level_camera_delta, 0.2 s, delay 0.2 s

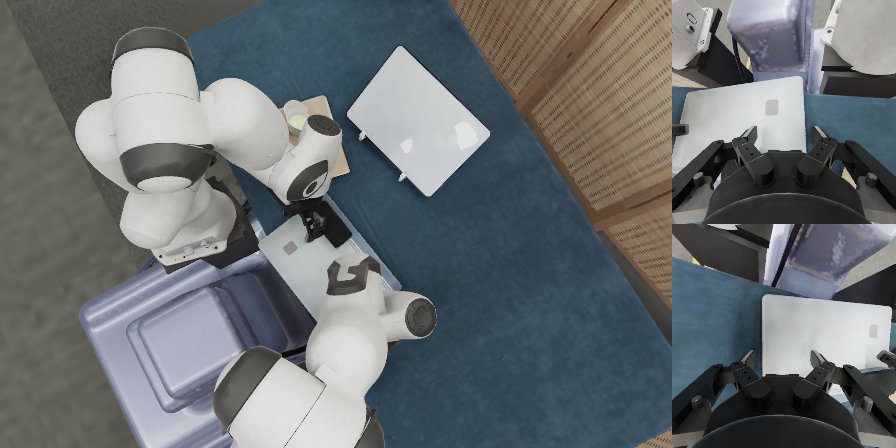R 57 1338 50, -30 95 9, -60 -26 75, 85. L -88 1339 243, -21 87 -46, -60 26 76, 85. Camera 1369, 0 98 18, 100 0 0

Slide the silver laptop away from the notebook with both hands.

R493505509500500500500 L507505491500500500499
